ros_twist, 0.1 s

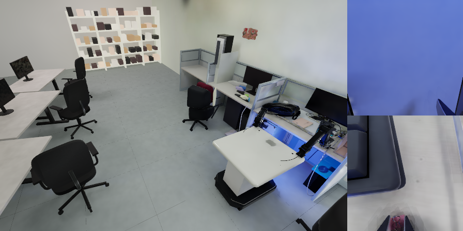R 448 -343 311, 81 13 -57, 16 -99 -1, 16. L 444 432 119, 94 -2 -34, -34 0 -94, 88. Camera -1858 -800 1719, 38 74 -55, 89 -45 0

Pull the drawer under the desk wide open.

right_twist: {linear: {x: 0.000, y: 0.000, z: 0.000}, angular: {x: 0.00, y: 0.00, z: 0.00}}
right_gripper: {position: 0.000}
left_twist: {linear: {x: -0.002, y: -0.001, z: -0.007}, angular: {x: 0.00, y: 0.00, z: 0.00}}
left_gripper: {position: 0.088}
